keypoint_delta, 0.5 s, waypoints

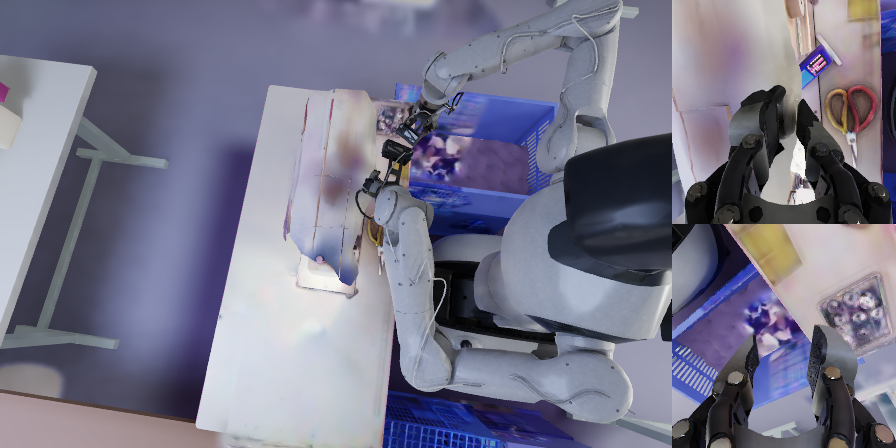R 252 1056 579, -11 98 -13, -73 0 68, 43. L 107 912 349, -12 80 58, 92 30 -23, 9. Camera 1208, 0 97 25, 100 0 0

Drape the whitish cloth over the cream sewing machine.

R500500500504500497497500503 L520540498525500496541512493
